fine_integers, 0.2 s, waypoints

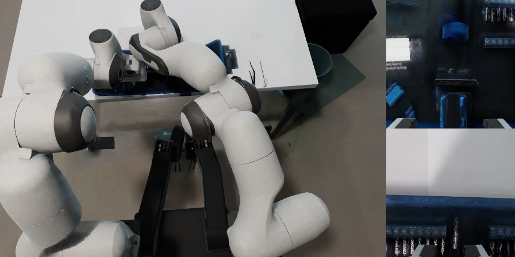R 736 46 28, 4 0 -100, -3 -100 0, 21. L 587 198 50, 0 0 -100, -3 -100 0, 55. Camera 2 -49 983, 37 -2 -93, -8 -100 -1
73564,4625,2804,31386,-401,656,2101,58741,19803,4974,31373,-511,26,5496

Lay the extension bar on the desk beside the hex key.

73729,4320,2837,31375,-610,799,2096,58741,19803,4974,31369,-513,26,5487
